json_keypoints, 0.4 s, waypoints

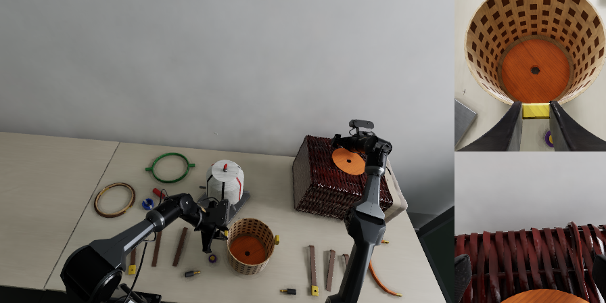R 615 -437 236, 71 2 -70, -9 -99 -11, 99. L 212 44 182, -1 -61 -79, -100 2 -1, 22. Camera -111 36 962, 66 2 -75, 6 -100 3
{"right": {"points": [529.7, -438.6, 320.3, 620.4, -377.7, 242.6, 609.9, -495.9, 229.5]}, "left": {"points": [212.7, 116.9, 277.5, 190.8, 44.1, 182.4, 232.8, 43.3, 182.6]}}

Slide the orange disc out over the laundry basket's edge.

{"right": {"points": [530.0, -438.9, 315.3, 619.3, -377.5, 236.4, 608.4, -496.0, 222.7]}, "left": {"points": [212.7, 116.9, 277.5, 201.8, 43.9, 182.4, 221.8, 43.5, 182.5]}}
